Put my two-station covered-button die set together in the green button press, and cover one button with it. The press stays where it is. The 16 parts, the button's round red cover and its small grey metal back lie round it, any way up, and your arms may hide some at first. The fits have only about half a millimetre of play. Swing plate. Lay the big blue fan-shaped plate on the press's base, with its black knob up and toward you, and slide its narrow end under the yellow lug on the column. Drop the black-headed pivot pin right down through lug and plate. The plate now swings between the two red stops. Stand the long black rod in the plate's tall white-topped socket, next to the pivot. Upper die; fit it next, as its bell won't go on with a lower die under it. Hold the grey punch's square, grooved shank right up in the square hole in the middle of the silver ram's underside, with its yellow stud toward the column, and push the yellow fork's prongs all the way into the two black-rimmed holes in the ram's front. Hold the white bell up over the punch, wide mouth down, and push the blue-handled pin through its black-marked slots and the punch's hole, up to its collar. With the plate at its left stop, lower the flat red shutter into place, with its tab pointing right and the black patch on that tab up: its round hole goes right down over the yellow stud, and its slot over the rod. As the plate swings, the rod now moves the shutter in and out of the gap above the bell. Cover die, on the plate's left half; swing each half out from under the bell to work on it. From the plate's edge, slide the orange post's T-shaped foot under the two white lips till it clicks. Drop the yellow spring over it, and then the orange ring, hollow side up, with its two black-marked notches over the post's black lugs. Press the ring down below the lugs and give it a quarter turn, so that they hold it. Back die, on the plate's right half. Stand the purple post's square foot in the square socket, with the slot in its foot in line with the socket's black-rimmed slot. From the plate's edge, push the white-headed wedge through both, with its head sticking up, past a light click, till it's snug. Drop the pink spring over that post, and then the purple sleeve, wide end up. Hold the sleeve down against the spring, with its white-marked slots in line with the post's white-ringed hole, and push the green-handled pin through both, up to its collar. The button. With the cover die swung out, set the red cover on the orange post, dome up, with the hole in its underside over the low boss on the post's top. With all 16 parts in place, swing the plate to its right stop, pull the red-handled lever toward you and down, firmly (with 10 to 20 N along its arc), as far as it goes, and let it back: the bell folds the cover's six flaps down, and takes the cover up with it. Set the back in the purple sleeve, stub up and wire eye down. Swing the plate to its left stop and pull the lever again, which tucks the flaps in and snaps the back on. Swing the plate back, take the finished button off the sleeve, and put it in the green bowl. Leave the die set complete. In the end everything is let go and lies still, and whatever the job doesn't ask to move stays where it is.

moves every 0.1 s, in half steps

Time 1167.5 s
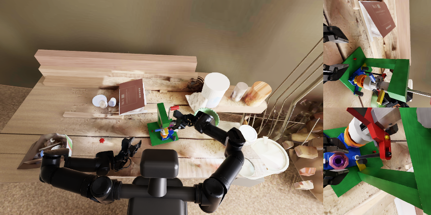C556 R529798406432572512518500598036e608724333 L471778368536542584592500461047e380713300

R499526498
R500514500
R500512500
R500512500
R499514498
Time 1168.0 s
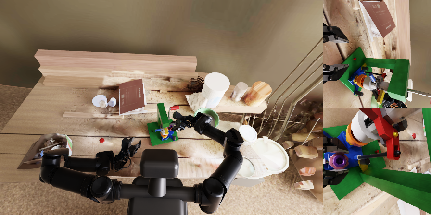C556 R529803406432572512518500598036e607727333 L471778368536542584592500461047e380713300

R499514498
R500516500
R500512500
R499506498
hold
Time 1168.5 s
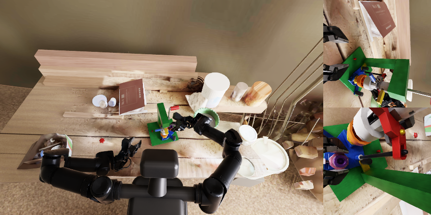C556 R529805406432572512518501598036e606728333 L471778368536542584592500461047e380713300

hold
hold
R500500500502500499515
R500500500502500499515
R500500500500500500512
hold
